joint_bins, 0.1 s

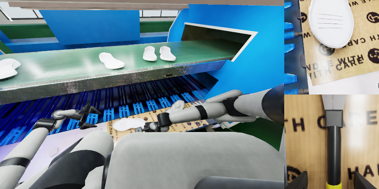R joints -46 31 -98 -114 13 51 -17, 248 23 -365, -7 27 -96, 97 23 0, 44. L joints 47 70 47 -105 36 -20 -94, 317 362 -265, 4 -79 -61, -100 -6 1, 89. Torso joints 709. Base. Camera 63 61 240, 69 0 -72, 0 -100 0

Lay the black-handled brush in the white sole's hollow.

128 128 128 128 128 128 128 126 128 128 128 128 128 128 128 255 128 128 128 128
